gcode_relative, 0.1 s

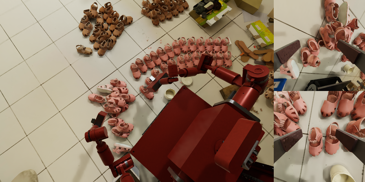R 439 -172 132, 46 12 -88, -2 -99 -14, 83. L 502 252 189, 22 -25 -94, 27 -91 31, 94. Camera 285 150 1192, 17 -20 -97, -76 -65 0

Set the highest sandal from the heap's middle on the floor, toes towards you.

T1 G91 G1 X0.0 Y0.0 Z0.0 A0.0 B0.0 C0.0 S82.0
T2 G91 G1 X8.1 Y-22.5 Z-4.1 A-3.4 B-0.2 C2.7 S94.0
